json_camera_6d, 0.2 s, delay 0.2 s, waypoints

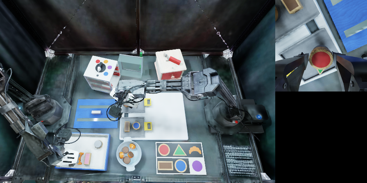R -59 65 871, 1 41 91, -88 -43 21, 37. L -314 322 738, 5 46 89, -100 -2 7, 37. Camera 878, -1 -42 -91
{"right": {"position": [-0.059, 0.065, 0.871], "rotation": [-0.477, 0.804, -0.355, -0.879, -0.430, 0.208], "gripper": 0.037}, "left": {"position": [-0.314, 0.322, 0.738], "rotation": [-0.050, 0.887, -0.460, -0.998, -0.022, 0.067], "gripper": 0.037}}

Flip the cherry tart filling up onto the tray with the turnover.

{"right": {"position": [-0.059, 0.063, 0.867], "rotation": [-0.483, 0.797, -0.362, -0.876, -0.436, 0.207], "gripper": 0.027}, "left": {"position": [-0.326, 0.320, 0.732], "rotation": [-0.036, 0.903, -0.427, -0.999, -0.028, 0.026], "gripper": 0.036}}
